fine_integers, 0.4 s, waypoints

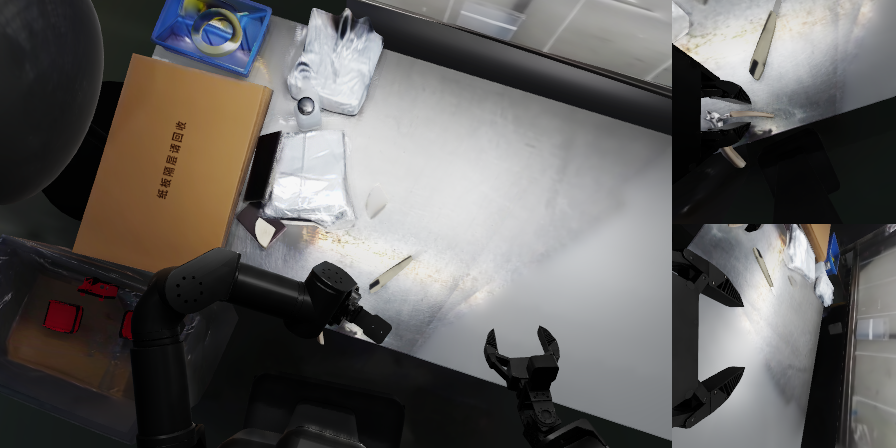R 358 -356 129, 78 20 -60, 25 -97 0, 94. L 324 0 13, -6 -13 -99, -91 42 0, 32. Camera 315 15 1502, 13 3 -99, 19 -98 -1
35819,-35574,12910,-26926,-3421,-13500,9440,32406,6,1282,16197,-25446,1165,3234

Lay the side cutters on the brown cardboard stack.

35815,-35546,12918,-26937,-3402,-13498,9368,32304,53,1557,16135,-25496,1155,0
